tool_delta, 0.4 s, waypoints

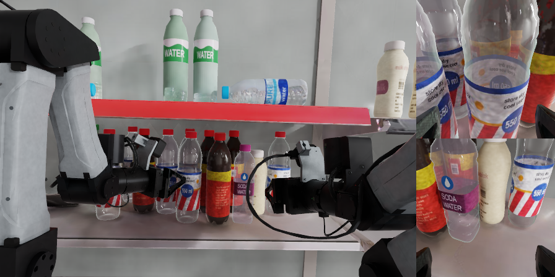R 178 172 545, -26 22 94, 96 0 27, 85. L -93 168 632, 65 12 75, 76 0 -65, 76. Camera 297, 0 10 99, 100 -2 0

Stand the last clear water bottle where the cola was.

R505501501499501500501 L491479440521497496501
